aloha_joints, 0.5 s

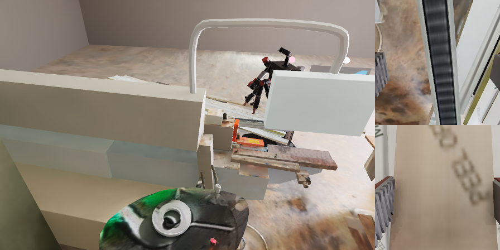R joints 139 -110 -138 -82 -2 132 92, 319 -104 185, 30 -32 -90, -74 -68 0, 58. L joints -134 -84 128 -116 -42 136 -35, 404 282 313, 9 -3 -100, -47 -89 -2, 70. Camera 1347 2086 1412, -13 -83 -55, -99 16 0
[-2.340, -1.474, 2.241, -2.026, -0.739, 2.378, -0.615, 1.00, 2.433, -1.922, -2.403, -1.439, -0.038, 2.297, 1.604, 0.83]

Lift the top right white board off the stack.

[-2.396, -1.491, 2.319, -1.957, -0.808, 2.333, -0.635, 1.00, 2.421, -1.999, -2.413, -1.380, -0.057, 2.298, 1.647, 0.25]
